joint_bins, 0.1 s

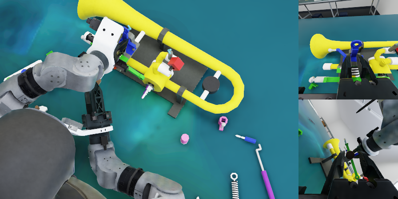R joints -42 -13 86 4 -17 34 -63, 271 83 136, 79 49 37, -8 -51 86, 31. L joints -56 32 -28 -9 -83 50 63, 399 59 163, 86 -9 -50, -12 -99 -4, 12. Camera 6 -175 949, 33 14 -93, 40 -92 0

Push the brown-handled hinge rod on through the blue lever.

128 128 128 127 128 129 129 0 128 128 128 128 128 128 128 0
